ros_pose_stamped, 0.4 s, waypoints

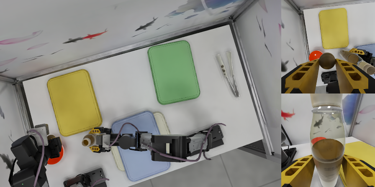R 184 191 114, 34 94 -4, 94 -34 0, 56. L 240 313 257, 35 -5 -93, -15 -99 0, 35. Camera 230 -65 1212, 7 -3 -100, -34 -94 0
right_pose: {position: {x: 0.1837, y: 0.1912, z: 0.1140}, orientation: {x: -0.591, y: -0.414, z: -0.567, w: 0.397}}
right_gripper: {position: 0.0558}
left_pose: {position: {x: 0.2403, y: 0.3129, z: 0.2574}, orientation: {x: 0.981, y: -0.074, z: 0.181, w: 0.014}}
left_gripper: {position: 0.0354}

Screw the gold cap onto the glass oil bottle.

right_pose: {position: {x: 0.1792, y: 0.1846, z: 0.0765}, orientation: {x: -0.615, y: -0.434, z: -0.540, w: 0.376}}
right_gripper: {position: 0.0145}
left_pose: {position: {x: 0.2403, y: 0.3129, z: 0.2574}, orientation: {x: 0.981, y: -0.074, z: 0.181, w: 0.013}}
left_gripper: {position: 0.0314}
